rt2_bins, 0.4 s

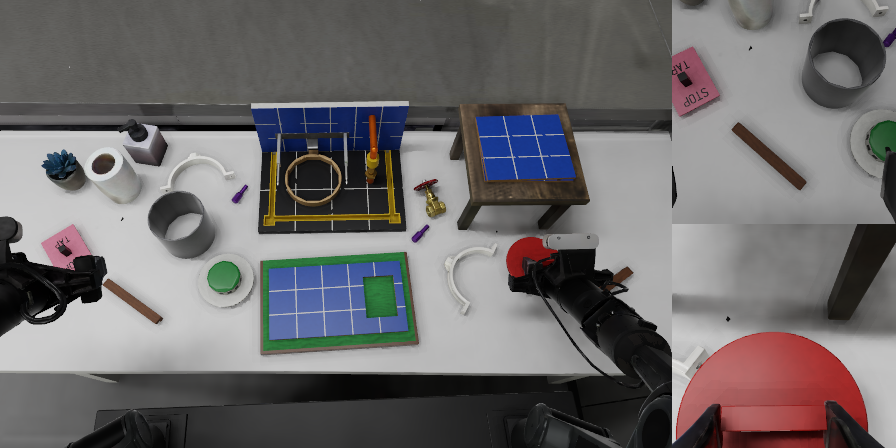R 275 -354 79, 69 0 -72, 2 -100 2, 44. L 208 356 277, 57 7 -82, 11 -99 0, 96. Camera 3 5 849, 42 -1 -91, -2 -100 0

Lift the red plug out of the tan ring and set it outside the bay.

0 126 123 119 126 130 126 255 128 128 128 128 128 128 0
